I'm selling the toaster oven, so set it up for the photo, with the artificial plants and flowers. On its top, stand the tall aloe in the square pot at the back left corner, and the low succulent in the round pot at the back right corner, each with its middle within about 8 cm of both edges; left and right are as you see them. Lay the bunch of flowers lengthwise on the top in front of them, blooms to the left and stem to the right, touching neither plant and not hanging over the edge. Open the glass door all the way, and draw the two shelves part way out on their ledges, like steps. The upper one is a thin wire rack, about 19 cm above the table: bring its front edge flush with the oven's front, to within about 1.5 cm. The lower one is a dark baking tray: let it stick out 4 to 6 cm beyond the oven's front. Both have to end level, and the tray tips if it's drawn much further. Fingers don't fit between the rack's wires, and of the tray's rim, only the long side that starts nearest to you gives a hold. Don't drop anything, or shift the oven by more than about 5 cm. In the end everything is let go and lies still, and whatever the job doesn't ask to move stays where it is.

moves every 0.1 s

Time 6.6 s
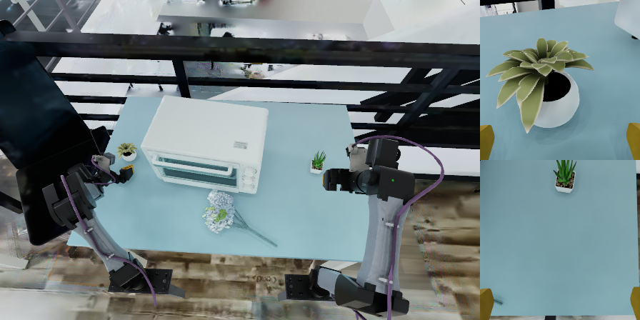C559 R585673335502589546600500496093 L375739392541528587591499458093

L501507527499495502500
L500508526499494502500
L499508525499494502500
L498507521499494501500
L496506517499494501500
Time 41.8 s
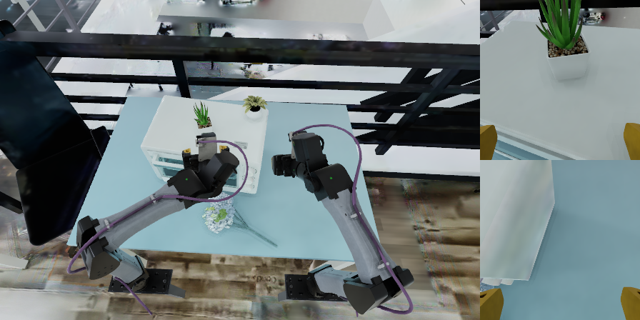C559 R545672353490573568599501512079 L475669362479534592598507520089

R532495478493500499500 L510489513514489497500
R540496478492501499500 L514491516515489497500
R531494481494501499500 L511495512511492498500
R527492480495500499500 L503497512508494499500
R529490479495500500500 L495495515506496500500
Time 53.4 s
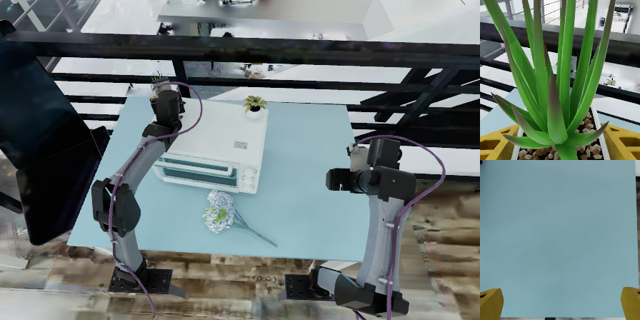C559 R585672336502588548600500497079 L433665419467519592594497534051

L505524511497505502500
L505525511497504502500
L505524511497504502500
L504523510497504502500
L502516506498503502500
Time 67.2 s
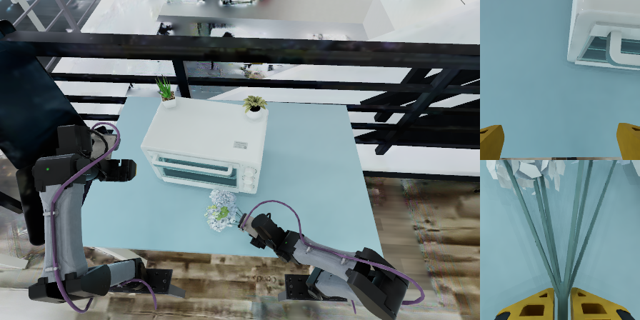C559 R516739318460578549549473583007 L409669342502586551600501496078

R495495504502500503495
R497498501
hold
hold
hold
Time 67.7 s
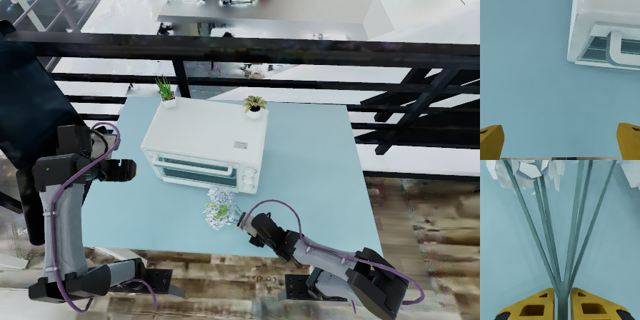C559 R515737319458576550549473583007 L409669342502586551600501496078

R501502499
R501502499
R501502499
R501502499
R501502499
R501502499
R501502499
R498490499500498499495
R496478500501496499495
R489461499504489499495
R485451498506483499495
R483451495507478497495
R483457491507475495495
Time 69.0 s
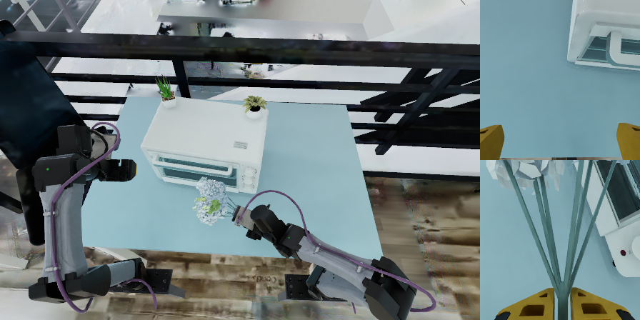C559 R508719323449568553539464585007 L409669342502586551600501496078

R483461490508473493495
R483459491509473493495
R482453498510475494495
R482450505510478495495
R484453514508484494495
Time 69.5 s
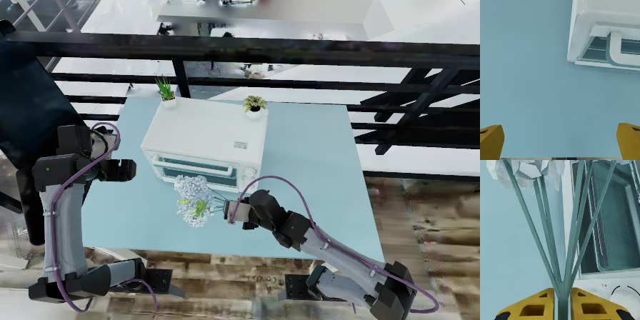C559 R501699325439561550517449584007 L409669342502586551600501496078

R486460520505488493495
R489467527502493492495
R492470531500496492495
R493474536498498492495
R494478539497499492495
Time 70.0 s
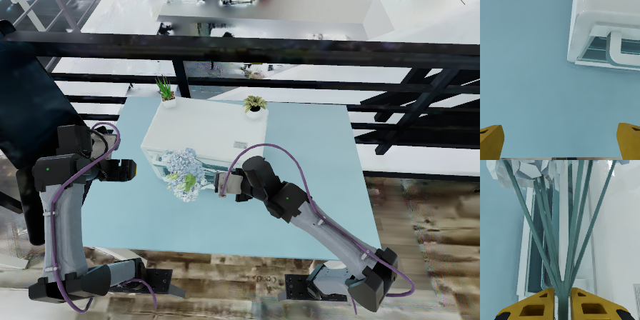C559 R495677340439558554511439578007 L409669342502586551600501496078

R495486537497499492495
R497493533496498492495
R497499527496496493495
R497499528496496494495
R495499530498495495495
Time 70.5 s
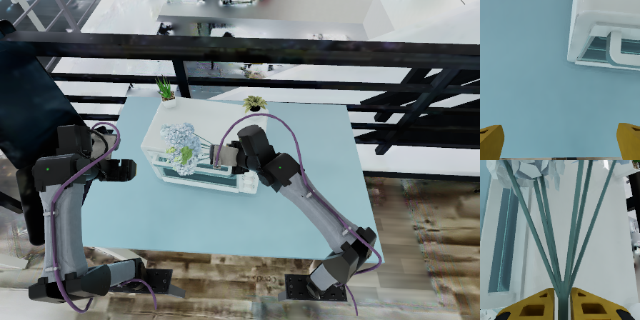C559 R493667359443559558510435575007 L409669342502586551600501496078

R494499529498495495495
R494499530499494496495
R494499531500494496495
R495500530500494497495
R495503532502495497495
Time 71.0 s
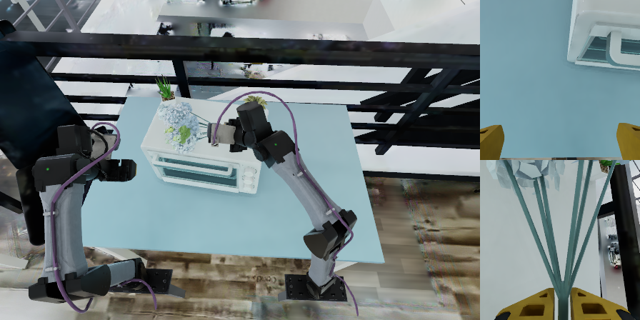C559 R491660374444555562507429570007 L409669342502586551600501496079

R495507532502495498495
R495509531502495498495
R496511522500495498495
R497516517500495498495
R497520512499495499495
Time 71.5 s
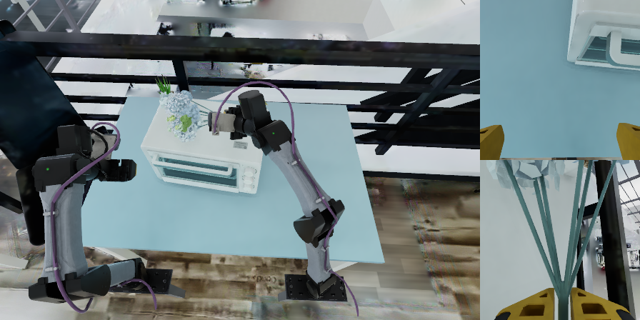C559 R491658386444551565505423564007 L409669342502586551600501496079

R496522513499495499495
R495523512499496500495
R494525509498496500495
R494527506497496500495
R495523504497497501495
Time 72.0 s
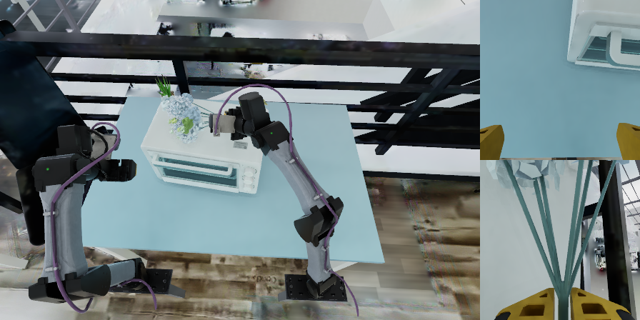C559 R491664389444551565503423564007 L409669342502586551600501496079

R496516502498497501495
R497511501499497502495
R498508500500497502495
R498509499499497502495
R500504497499497502495
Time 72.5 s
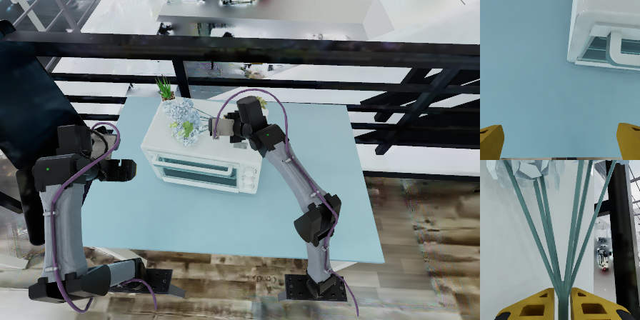C559 R490669390444552564502423564007 L409669342502586551600501496079

R501498496500497503495
R501498496499497502495
R502498495499497502495
R502498495499498502495
R502498495499498502495
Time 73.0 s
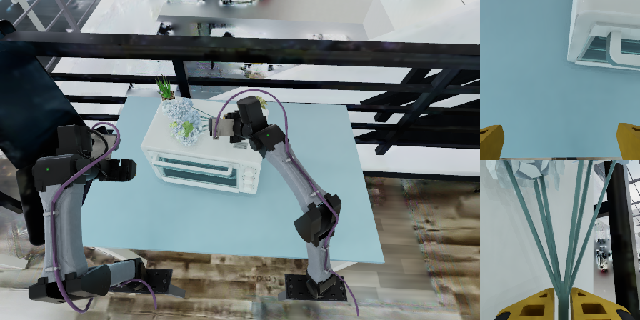C559 R490669390443552564502423564006 L409669342502586551600501496079

R501498495
R501497496
R500498497
R500498498
hold
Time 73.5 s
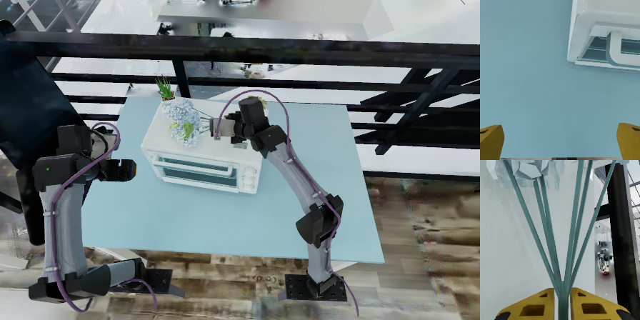C559 R490669389441551563502424565006 L409669342501586551600501496079

hold
hold
hold
R500499500500500500521
R500500500500500500521
R500499500500500500515
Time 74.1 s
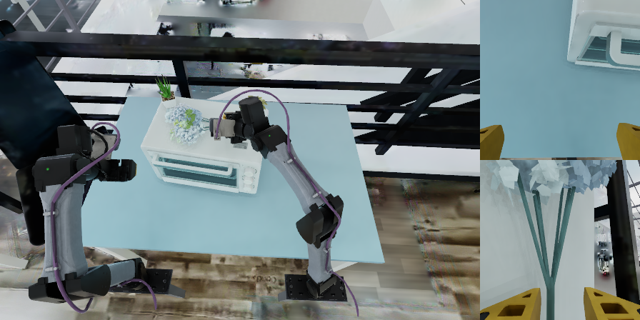C559 R490669389441551563502424565026 L409669342501586551600501496079

hold
hold
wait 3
R505497495 L502501501500504502500
R510492490 L505501502500508504500
R518487482 L509502504500514507500
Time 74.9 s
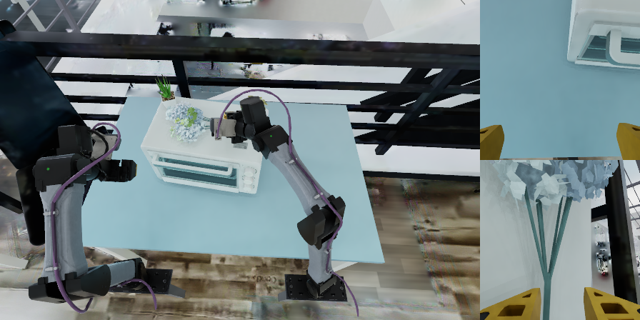C559 R491667388441551563503423564026 L409670342502586551600501495079

R523485477 L514502506500519510500
R531491474494503500500 L515502507500522512496
R535500474489506500500 L514502507500522512500
R532511478486507500500 L510501506500518511500
R533520479481510501500 L511501506501519512495
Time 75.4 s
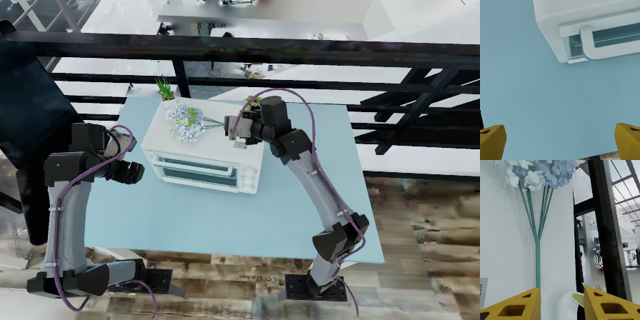C559 R503656379443548567511424564026 L416671344505587550594512470074

R535527479477512502500 L513500506502521513495
R527528484480510501500 L509499505502517511500
R529527483479511502500 L510501505501518511494
R531527481478513503500 L511503506501520512495
R537528478476516504500 L515504508501524514493
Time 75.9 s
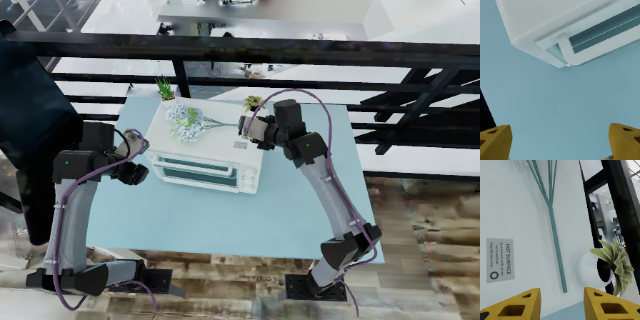C559 R516658374449556565525437574026 L421671346506586550583524449066

R540527476476518505500 L516504508501525515495
R540526474476519506500 L516504508501525515492
R540526474476520506500 L516504508501525516494
R541527474477521506500 L515503508502526516492
R541527474477521505500 L515502508502526516495
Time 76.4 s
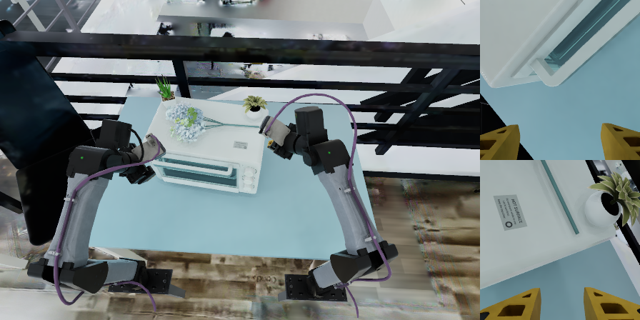C559 R531660366458564565549456575026 L428673349507587549558536427054

R542528473478522505500 L515501508503526515493
R542526473479523505500 L516501508503526515495
R543527473479523505500 L516499508503526515493
R544526473480524505500 L516498507503526516495
R544527474480524504500 L516497508503526516500
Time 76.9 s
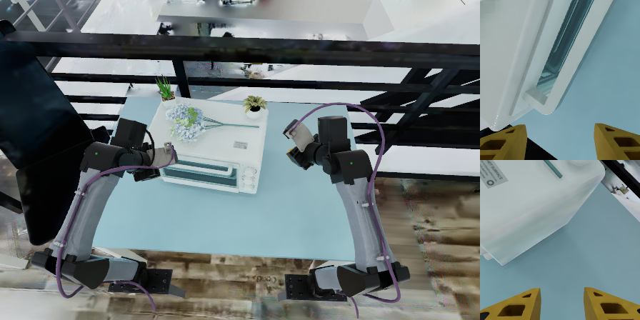C559 R546662358467569564571473565026 L434676351508588547529543415045

R543528473480525504500 L517494508505526516500
R542527473480525504500 L516496509506525515500
R543528473481525503500 L516499509506524514500
R543527473481525503500 L511512511505519511500
R542527472481525503500 L508527512503513509500
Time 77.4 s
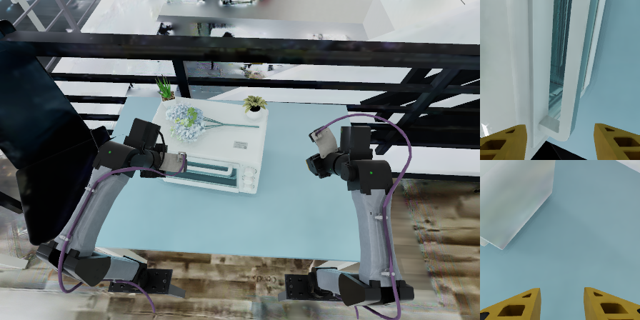C559 R563664350481576562591489541026 L441679353508587548494548413045

R541527472482526503500 L503524508501508506500
R539527472482525503500 L503507506503505503500
R528525476485518501500 L502493505505503501500
R524523479486516501500 L502493502504502501500
R521522480486514500500 L501495500502502501500
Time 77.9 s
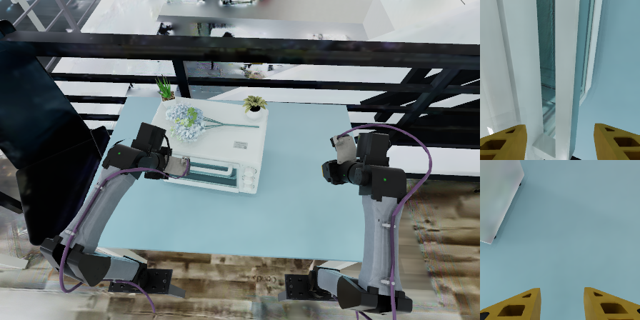C559 R575667343491580559598498518026 L442684356508587548489549413045

R523521481486514500500 L500496499
R521521482487513500500 L500496498
R515519484488509499500 L500496498
R512518485489508499500 L500496498
R511518485489507499500 L500496499
